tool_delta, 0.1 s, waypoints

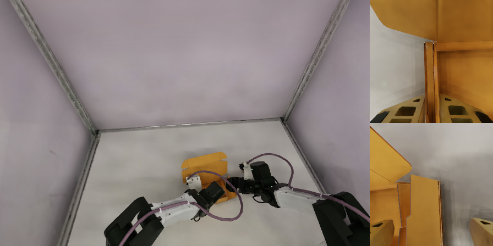R 197 841 392, -50 73 47, 86 47 19, 67. L 15 849 340, -11 83 55, 98 0 20, 9. Camera 884, -2 73 68, 100 3 0

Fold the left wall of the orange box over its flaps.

R487496502502498501499 L500500500500500501498
